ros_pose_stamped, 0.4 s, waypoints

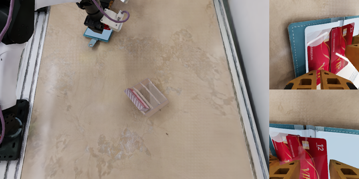R 275 112 30, 12 27 -95, -34 -89 -30, 33. L 278 191 23, -20 -65 -73, -22 -70 68, 0. Camera 382 -537 753, 2 44 -90, 100 -3 1
right_pose: {position: {x: 0.2749, y: 0.1121, z: 0.0296}, orientation: {x: -0.973, y: 0.178, z: -0.032, w: 0.147}}
right_gripper: {position: 0.0334}
left_pose: {position: {x: 0.2781, y: 0.1906, z: 0.0228}, orientation: {x: 0.920, y: -0.139, z: -0.053, w: 0.362}}
left_gripper: {position: 0.0000}

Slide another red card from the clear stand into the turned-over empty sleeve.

right_pose: {position: {x: 0.2773, y: 0.1313, z: 0.0310}, orientation: {x: -0.967, y: 0.168, z: -0.048, w: 0.187}}
right_gripper: {position: 0.0337}
left_pose: {position: {x: 0.2774, y: 0.1914, z: 0.0195}, orientation: {x: 0.924, y: -0.140, z: -0.056, w: 0.351}}
